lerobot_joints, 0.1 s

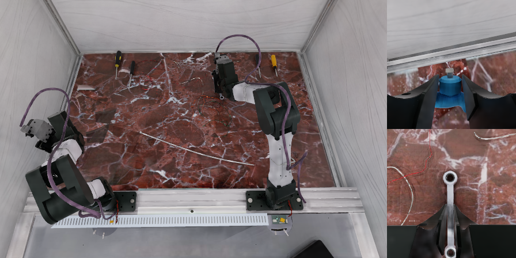R joints 20 123 77 8 7 5, 521 -126 23, 78 16 -61, 21 -98 1, 10. L joints 28 69 24 2 -41 -31, 194 523 63, 17 84 -52, 98 -21 -2, 37. Camera -173 -10 904, 47 0 -88, -1 -100 0
{"right_j1.pos": 20.4, "right_j2.pos": 123.2, "right_j3.pos": 77.2, "right_j4.pos": 8.1, "right_j5.pos": 7.0, "right_j6.pos": 4.8, "right_grip.pos": 12, "left_j1.pos": 28.2, "left_j2.pos": 68.8, "left_j3.pos": 23.9, "left_j4.pos": 1.9, "left_j5.pos": -40.8, "left_j6.pos": -30.5, "left_grip.pos": 42}

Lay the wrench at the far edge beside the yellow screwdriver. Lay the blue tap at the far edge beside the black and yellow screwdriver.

{"right_j1.pos": 16.1, "right_j2.pos": 116.0, "right_j3.pos": 82.8, "right_j4.pos": -2.8, "right_j5.pos": 3.0, "right_j6.pos": 2.2, "right_grip.pos": 0, "left_j1.pos": 22.5, "left_j2.pos": 72.1, "left_j3.pos": 36.9, "left_j4.pos": -4.8, "left_j5.pos": -37.4, "left_j6.pos": -27.0, "left_grip.pos": 0}
